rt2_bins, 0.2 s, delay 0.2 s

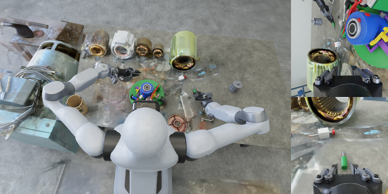R 549 -408 23, 78 15 -60, 20 -98 1, 33. L 598 56 196, 30 -81 -51, -17 48 -86, 29. Camera -170 2 1291, 46 0 -89, 2 -100 1

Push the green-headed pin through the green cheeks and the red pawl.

0 130 128 126 128 128 128 159 128 128 128 128 128 128 170
